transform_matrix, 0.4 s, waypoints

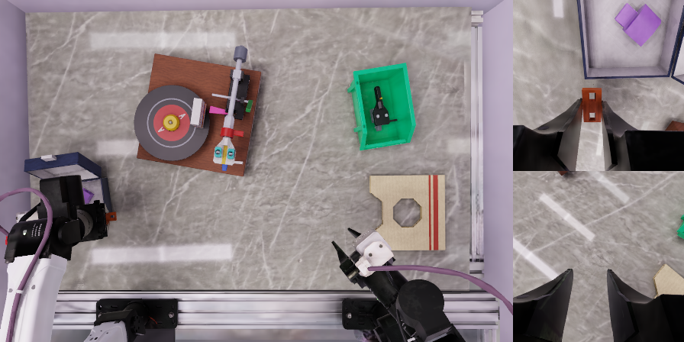R 223 -166 188, 63 53 -57, 64 -77 0, 37. L 251 362 81, -5 33 -94, 100 9 -2, 20. Camera 359 1 856, 0 1 -100, 0 -100 -1
right matrix: 0.439 0.641 0.629 0.223 0.363 -0.767 0.529 -0.166 0.822 -0.004 -0.570 0.188; gripper: 0.037
left matrix: -0.082 0.996 -0.046 0.251 0.939 0.093 0.332 0.362 0.335 -0.016 -0.942 0.081; gripper: 0.020

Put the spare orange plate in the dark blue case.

right matrix: 0.441 0.642 0.628 0.223 0.364 -0.767 0.529 -0.166 0.821 -0.005 -0.572 0.189; gripper: 0.038
left matrix: -0.215 0.974 -0.074 0.265 0.914 0.227 0.335 0.411 0.343 0.004 -0.939 0.058; gripper: 0.000
